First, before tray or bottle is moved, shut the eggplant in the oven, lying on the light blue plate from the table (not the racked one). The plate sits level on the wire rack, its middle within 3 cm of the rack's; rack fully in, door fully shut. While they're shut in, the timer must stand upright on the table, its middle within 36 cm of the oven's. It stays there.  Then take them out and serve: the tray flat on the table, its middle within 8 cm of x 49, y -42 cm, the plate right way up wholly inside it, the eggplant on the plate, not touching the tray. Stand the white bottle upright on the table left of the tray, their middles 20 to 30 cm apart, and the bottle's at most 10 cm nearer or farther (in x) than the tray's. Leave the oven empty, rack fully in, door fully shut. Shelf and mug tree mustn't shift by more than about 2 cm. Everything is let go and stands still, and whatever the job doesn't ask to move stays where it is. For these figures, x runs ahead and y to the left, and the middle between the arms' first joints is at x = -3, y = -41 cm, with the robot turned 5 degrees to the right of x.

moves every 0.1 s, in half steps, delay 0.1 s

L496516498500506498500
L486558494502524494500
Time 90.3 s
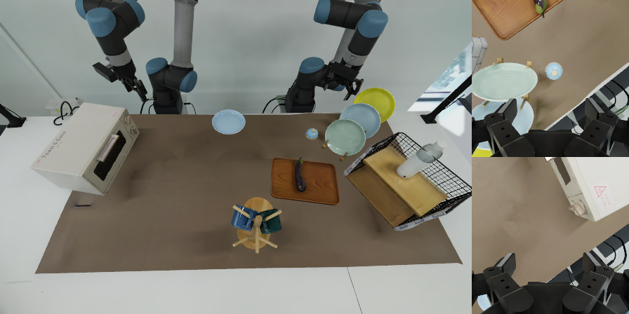C556 R403648426500600504421497561085 L607648434499600503423497564085

L474616489504550486500
L464680493507578478500
L462730505509600470500
L465756521513614466500
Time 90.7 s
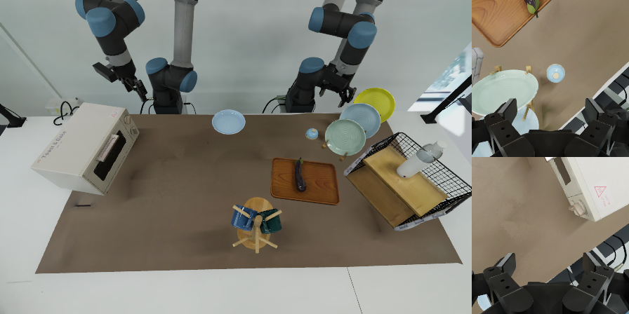C556 R403648426500600504421497561085 L604662433506600504439501579085

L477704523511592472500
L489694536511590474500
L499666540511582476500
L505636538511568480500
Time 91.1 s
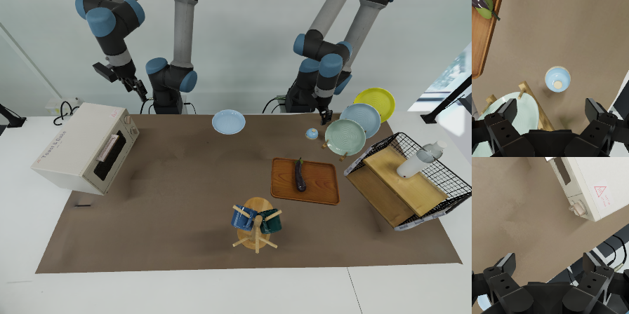C556 R403648426500600504421497561085 L600688435519598503475502597085

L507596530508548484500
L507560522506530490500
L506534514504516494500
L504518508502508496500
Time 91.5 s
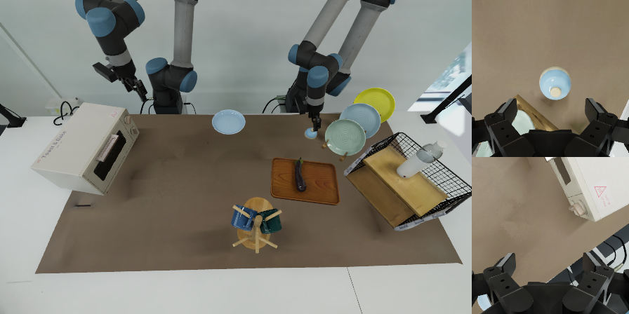C556 R403648426500600504421497561085 L601699438525597501495500600085

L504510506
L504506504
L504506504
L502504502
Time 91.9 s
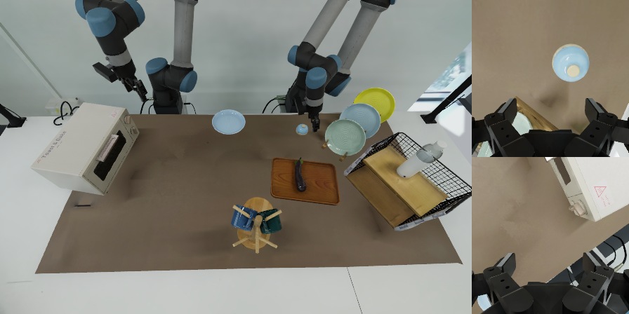C556 R403648426500600504421497561085 L601700439526597501496500600085

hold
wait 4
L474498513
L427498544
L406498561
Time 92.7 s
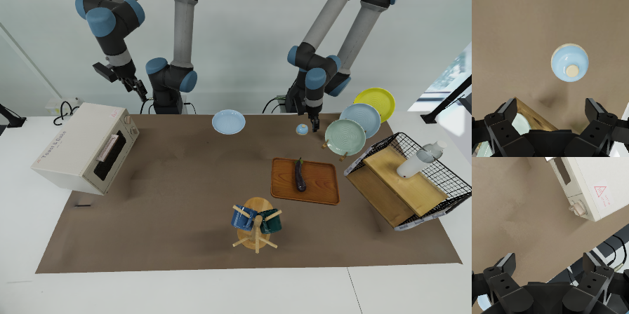C556 R403648426500600504421497561085 L600700440526597501496500600085

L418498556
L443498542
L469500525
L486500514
